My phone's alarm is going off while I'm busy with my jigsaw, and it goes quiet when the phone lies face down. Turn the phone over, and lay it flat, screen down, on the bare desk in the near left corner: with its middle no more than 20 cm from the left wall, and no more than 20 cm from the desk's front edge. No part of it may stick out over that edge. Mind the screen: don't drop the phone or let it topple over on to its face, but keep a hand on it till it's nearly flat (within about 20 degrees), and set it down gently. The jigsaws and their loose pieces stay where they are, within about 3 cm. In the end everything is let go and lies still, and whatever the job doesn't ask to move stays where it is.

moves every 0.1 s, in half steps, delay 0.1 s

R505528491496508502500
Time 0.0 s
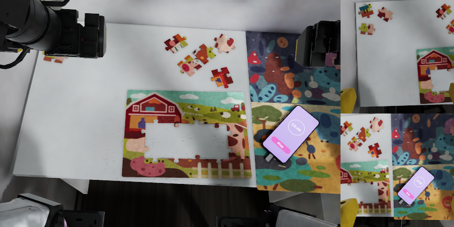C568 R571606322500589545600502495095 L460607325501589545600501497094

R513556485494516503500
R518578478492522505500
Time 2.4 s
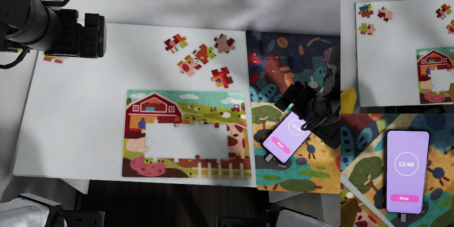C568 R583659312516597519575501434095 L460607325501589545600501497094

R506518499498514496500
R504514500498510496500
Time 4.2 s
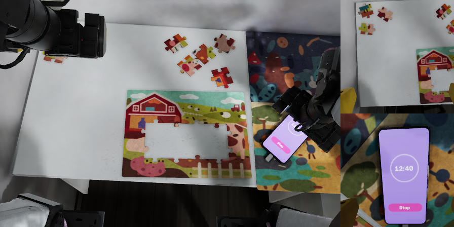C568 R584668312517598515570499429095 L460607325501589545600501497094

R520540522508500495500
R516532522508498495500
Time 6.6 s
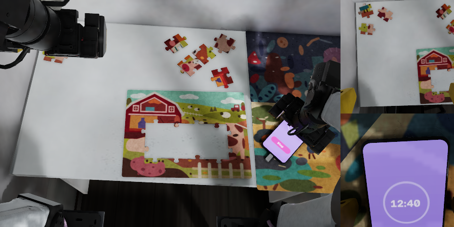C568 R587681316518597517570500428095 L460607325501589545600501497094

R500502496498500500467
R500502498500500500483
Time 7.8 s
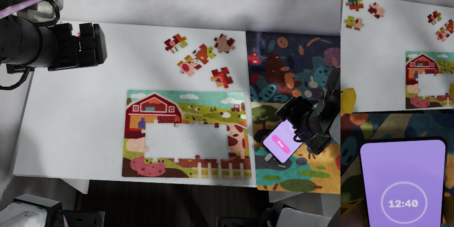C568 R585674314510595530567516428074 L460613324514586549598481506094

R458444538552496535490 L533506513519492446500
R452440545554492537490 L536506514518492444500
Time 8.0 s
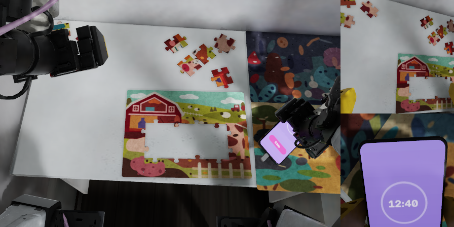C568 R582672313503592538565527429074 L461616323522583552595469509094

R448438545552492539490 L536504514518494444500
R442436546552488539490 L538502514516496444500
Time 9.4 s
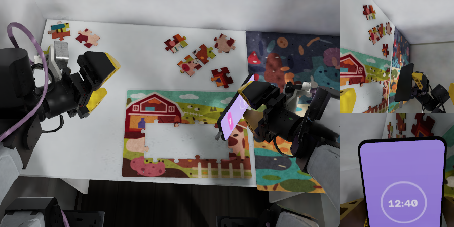C568 R546658326439544566531590468074 L476636324575535556536407510094

R425424532531470529490 L526478503515520468500
R418424528531468529490 L526478501517520472500
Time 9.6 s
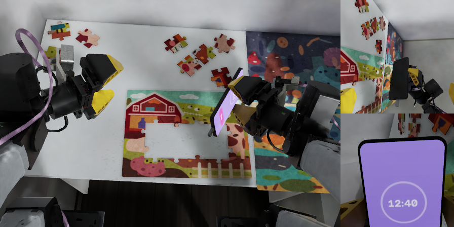C568 R540656328432537563526593473074 L478637325580528553528404509094

R424434524529468525490 L524486500514520476500
R422432524527468525490 L526492495512520477500
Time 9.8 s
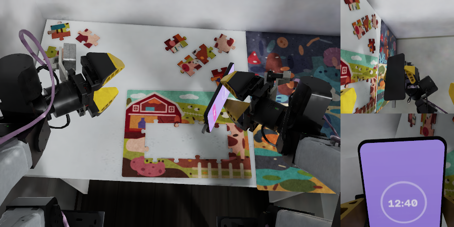C568 R534655329426532560521595476074 L479638325583522551522403507094

R418426526531466525490 L526486495514522478500
R418426526531466525490 L523488494512520481500
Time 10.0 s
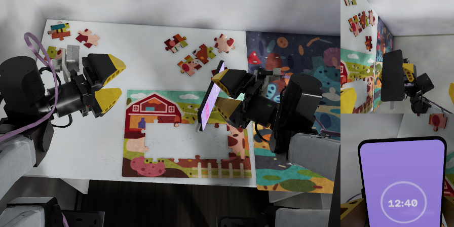C568 R529654330422527556517596478074 L480639326585518549517402507094

R415422531530466523490 L525490491512522483500
R417416531532466523490 L527490489512524483500
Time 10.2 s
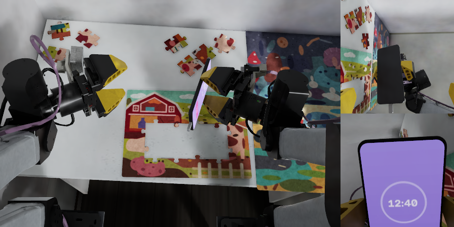C568 R524654331417524551515597479074 L481640326587515547513401507094

R414416529532466523490 L527494487511524485500
R440428520528474517490 L521490486511518489500
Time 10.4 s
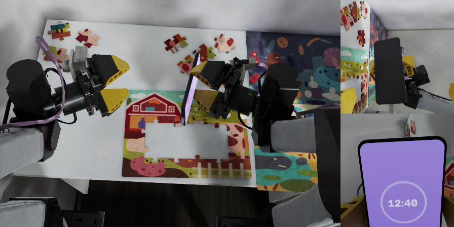C568 R516651334412517545510598483074 L483641327590511542509401507094

R449436513526478515490 L519486486513518491500
R455440513524480514490 L517488486511516493500
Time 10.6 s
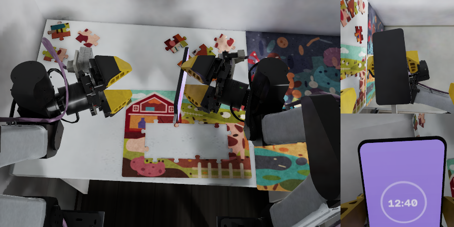C568 R512649335409513540508599485074 L484641327592508539506400506094

R451446513523478512490 L517496488507516493500
R455450509521478510490 L517496488505516493500
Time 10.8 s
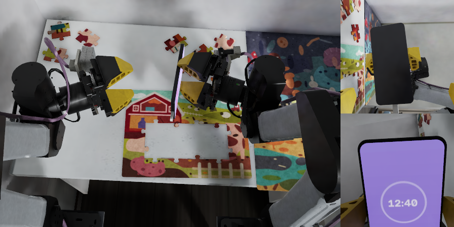C568 R509648336408511538506599486074 L485642326593506537505400505094

R463450508521482510490 L515494490507514493500
R466454505521484508490 L513494491508512495500
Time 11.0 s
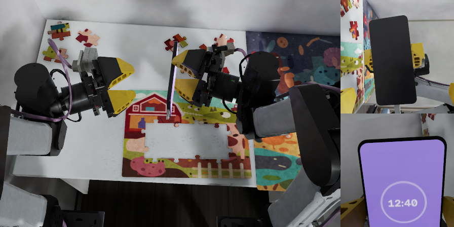C568 R506647337406509534505599487074 L486642326594505535503400505094

R468456505519486508490 L511490493508510497500
R470458505519486508490 L511490493508510497500
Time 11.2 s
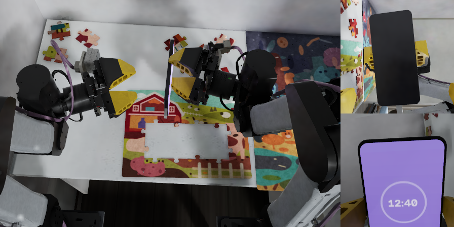C568 R504647338406508532504599488074 L487643326594504533502400505094

R472458505519486508490 L510494495506510497500
R472458505519486508490 L510496495506510497500
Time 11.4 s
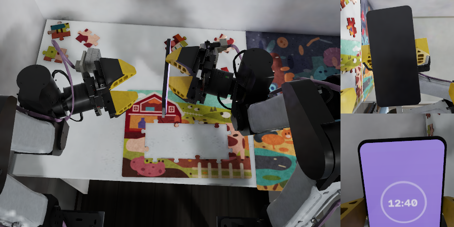C568 R502646338405507531503599488074 L487643326595503532502400505094

R478460502519488506490 L508494497506510497500
R482460502519490506490 L508490497508508497500
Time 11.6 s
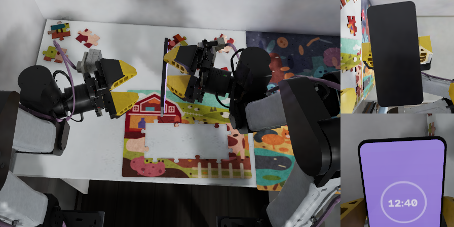C568 R501646338405506529503599488074 L487643325595503531501400505094

R488462501519492506490 L508490497508506497500
R488462501519492506490 L506490497506506499500
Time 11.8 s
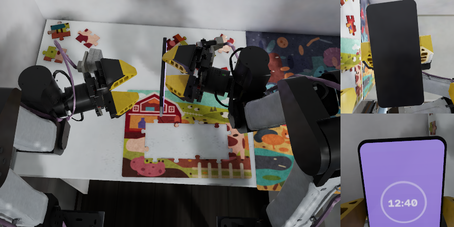C568 R501646338404506529503599488074 L488643326595502531501400505094

R488464501519492504490 L506492497506506499500
R488464501519492504490 L506492497506506499500
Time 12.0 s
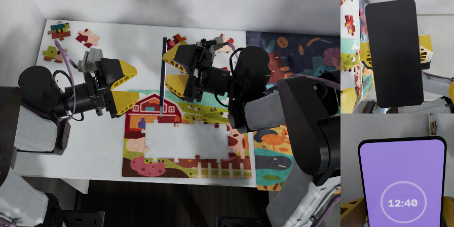C568 R501646338404506529502599489074 L488643326595502530501400504094

R488464501519492504490 L506492497506506499500
R488464501519492504490 L506492497506504499500
R488464501519492504490 L504492498506504499500
R488464501519492504490 L504494498504504500500
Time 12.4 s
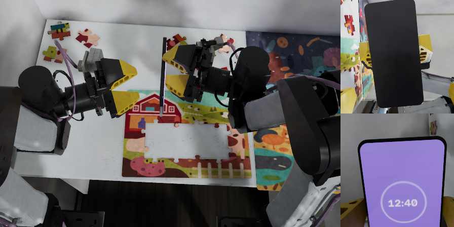C568 R501646338404505528502599489074 L488643325595502530501400504094

R490468501517494504490 L504494498504504500500
R494478499512496503490 L504494498504504500500
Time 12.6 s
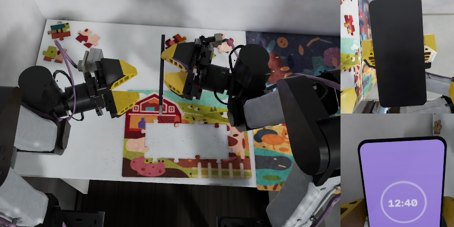C568 R500643339404504527502600493074 L488643325595502530501400504094

R498488498506498501490 L504494498504504500500
R500492500 L504494498504504500500
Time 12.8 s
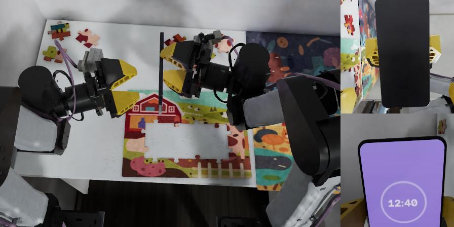C568 R499642338403502526501600495074 L488643325595502530501400504094

R500494500 L504494498504504500500
R500494502 L504494498504504500500
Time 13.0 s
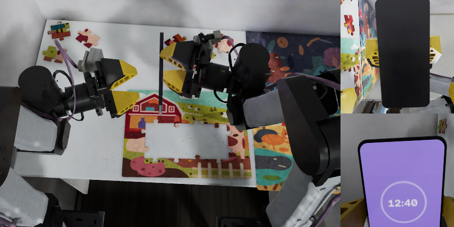C568 R499642338403502525501600496074 L488643325595502530501400504094

R500494502 L504494498
R500494502 L504496500
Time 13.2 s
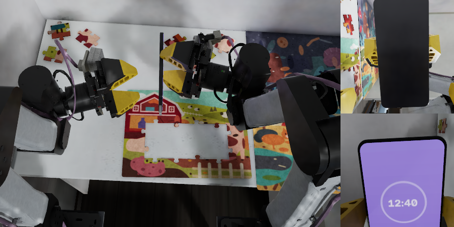C568 R499642338403502525501600496074 L488642325596501529501400503094

R500494502
R500494502
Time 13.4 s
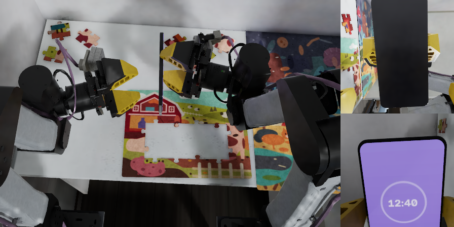C568 R499642338403502525501600496074 L488642325596501529500400502094

R500494502
R500494502
R500494502
R500496502
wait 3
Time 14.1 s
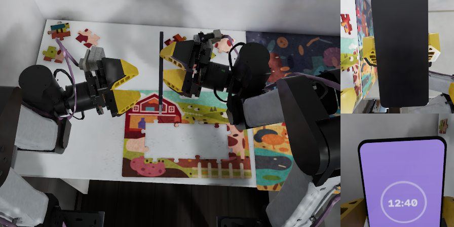C568 R499642338403502525501600496074 L489642325596501528500400502094

hold
L519500506500504500500
L533496513502508500500
L538496514502508500500
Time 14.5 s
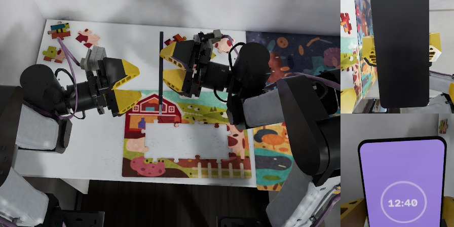C568 R499642338403502525501600496074 L490642325597501526500400502094

L532498515
L525502513
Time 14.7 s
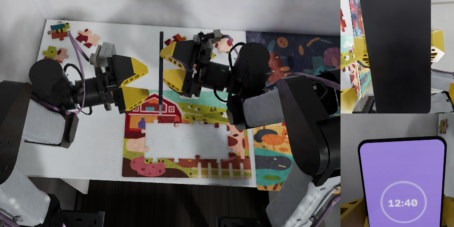C568 R499642338403502525501600496074 L493641326597500522500400500094

L522504514496496500500
L518506516494494501500
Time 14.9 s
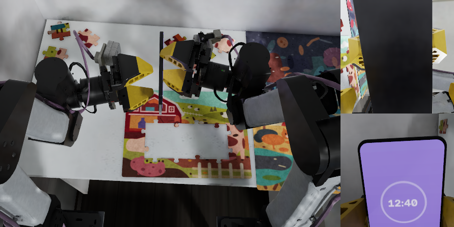C568 R499642338403502525501600496074 L496640326598500521500400499094

L510506515494494501500
L509508513494494503500
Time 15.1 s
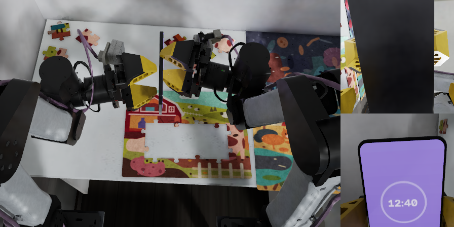C568 R499642338403502525501600496074 L498640327598500521500400499094

L511508513494494503500
L513508513494494503500
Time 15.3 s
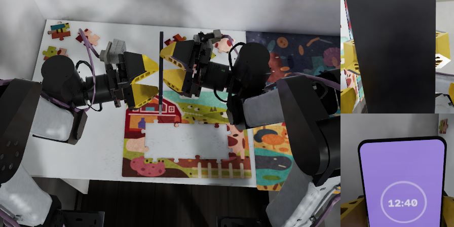C568 R499642338403502525501600496074 L499640327598500521500400499094

L511506511496494502500
L505506510498494502500
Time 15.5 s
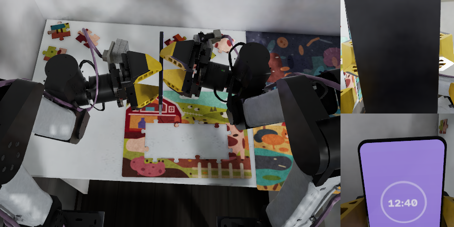C568 R499642338403502525501600496074 L500640327598500521500400500094

L501506510
L499506508
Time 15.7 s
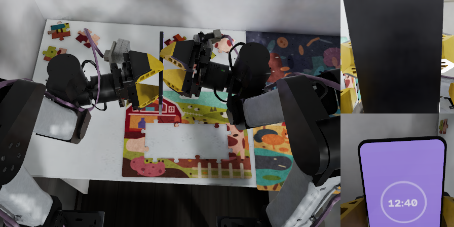C568 R499642338403502525501600496074 L501641328598501521500400501094

L499506508
L499506506
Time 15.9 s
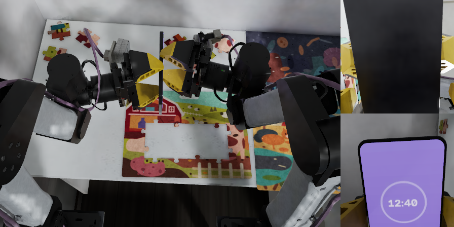C568 R499642338403502525501600496074 L501640328598500522500400501094

L499506506
L499506506
L499506506
L499506506
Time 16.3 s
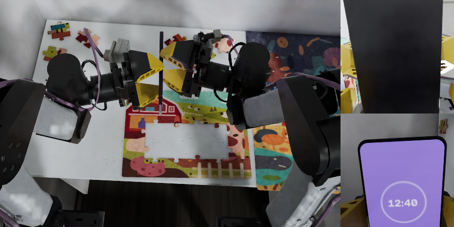C568 R499642338403502525501600496074 L501641328598501522500400501094

L498506504
L498504504
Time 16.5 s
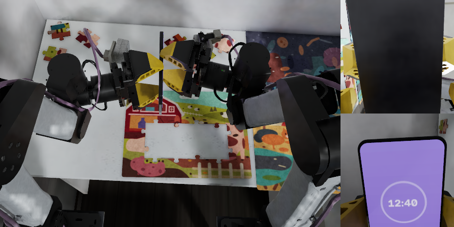C568 R499642338403502525501600496074 L501641328597501523501400501094

hold
hold
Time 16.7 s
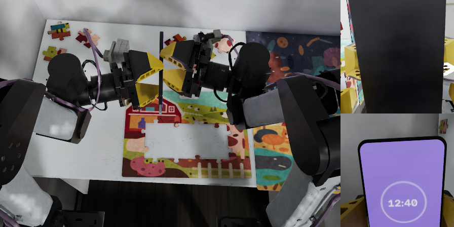C568 R499642338403502525501600496074 L501641328597501523501400501094

hold
L500502500500500500468
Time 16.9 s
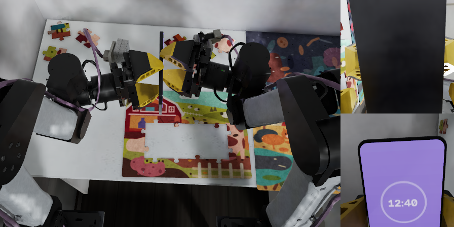C568 R499642338403502525501600496074 L501641329597501523501400501094

L500500500500500500468
L500500500500500500483
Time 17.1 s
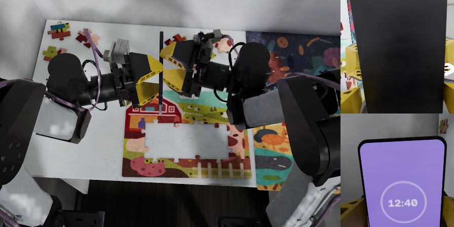C568 R499641338403502525501600496074 L501641329597501523501400501080

L500502500498500500490
L500502500500500500490
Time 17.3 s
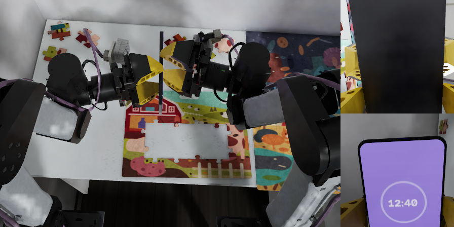C568 R499642338403502525501600496074 L501641329597501523501400501074

L500502500500500500490
R500498500500500500521
R500498500500500500521
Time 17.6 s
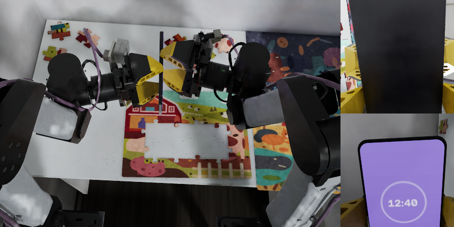C568 R499641338403502525501600496076 L501641329597501523501400501074

R500500500500500500515
R500510498 L500494500
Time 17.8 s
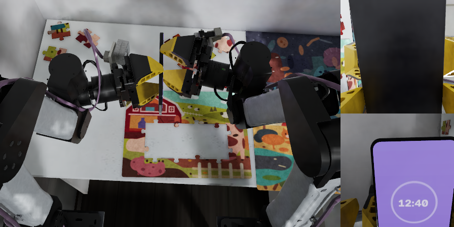C568 R499640339403501525500600498094 L501642329597502523502400502074

R516510494 L477496494505490506490
R531510489 L455498491505478512490
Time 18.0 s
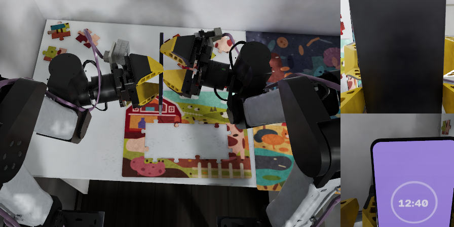C568 R499640339403501526500600498094 L501642329597502523502400502074

R545510483 L440504486506468521490
R556512480 L432510487507460529490
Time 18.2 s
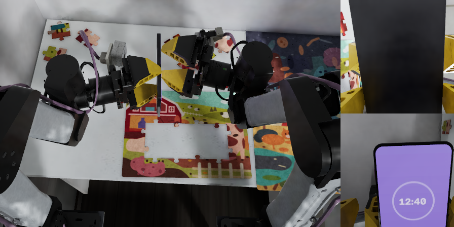C568 R500640339403501525500600498094 L499642328597503525503400501074

R554524474492498499500 L437514490510462535490
R549532471488494497500 L436524488506464542490
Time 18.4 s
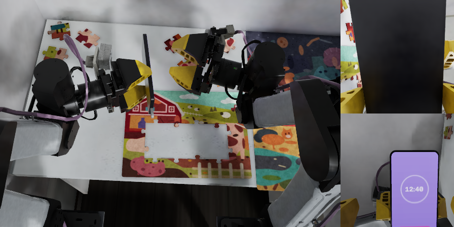C568 R506637339404499528499600502094 L493641327592510538511401499074

R531532473486494497500 L434536487501466546490
R516530476486494497500 L430544483497468549490
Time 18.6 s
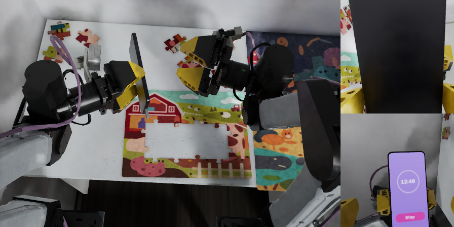C568 R509637338404499528499600502094 L490640326588515544518402497074

R504530479486494499500 L430550479495474551490
R502534484486496497500 L430550479493478553490
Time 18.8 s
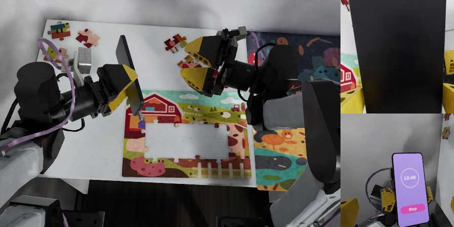C568 R511636337404499527500600503094 L483642325580526554532405499074

R500536484484496498500 L432544479494482555490
R501538486484498498500 L434532483496486557490
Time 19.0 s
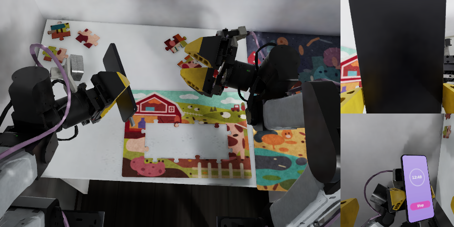C568 R511636337404498527499600504094 L478647323572538557544410504074

R501538486484498498500 L434524485496492557490
R503538488484498498500 L434522485496496557490
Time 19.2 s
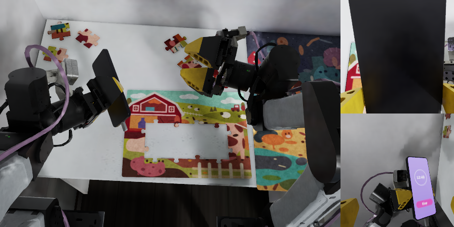C568 R511636337404498526499600504094 L473650322564549559556418508074

R503536488484498498500 L436524482494500557490
R503536488484498498500 L438524480494502555490
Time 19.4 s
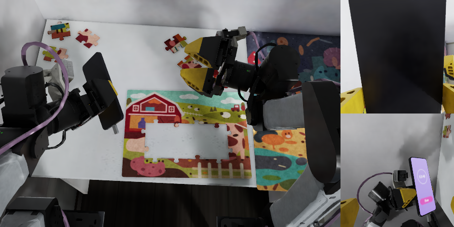C568 R511636337404498526499600504094 L469653321556560558567426511074

R501536488484498498500 L440522480492506555490
R501536488484498498500 L440522482489508553490
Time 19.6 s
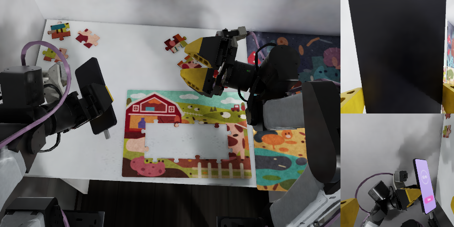C568 R511636337404498526499600504094 L465655320549567556574434513074

R501536488484498498500 L442524486487512554490
R503536488484498498500 L444528486485512552490
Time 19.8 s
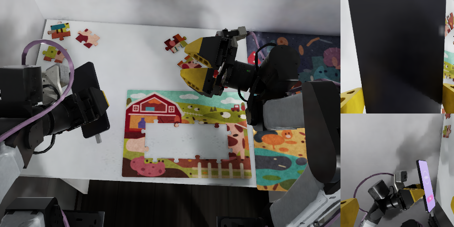C568 R511636337404498526499600504094 L460658318539576551584448513074

R503536488484498498500 L446528485483516550490
R501532490486498499500 L448526485483516548490
